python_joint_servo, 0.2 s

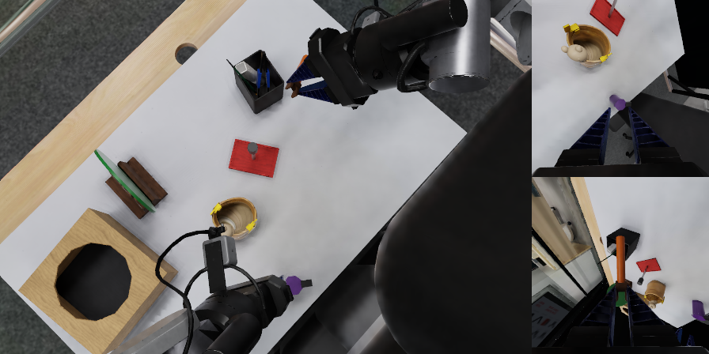R joints 3 -52 21 -128 -37 50 38, 328 -177 197, 51 31 -80, -85 6 -52, 20. L joints -64 59 -110 -125 27 30 8, 152 74 128, 0 -47 -88, -48 -77 42, 35. Camera 176 60 995, 11 -12 -99, -74 -68 0
right.servo_j([0.052, -0.901, 0.373, -2.226, -0.639, 0.872, 0.657])
right.gripper.move(0.020)
left.servo_j([-1.114, 1.025, -1.923, -2.188, 0.478, 0.528, 0.147])
left.gripper.move(0.035)

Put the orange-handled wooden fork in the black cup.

right.servo_j([0.045, -0.747, 0.316, -2.166, -0.580, 0.896, 0.824])
right.gripper.move(0.000)
left.gripper.move(0.036)
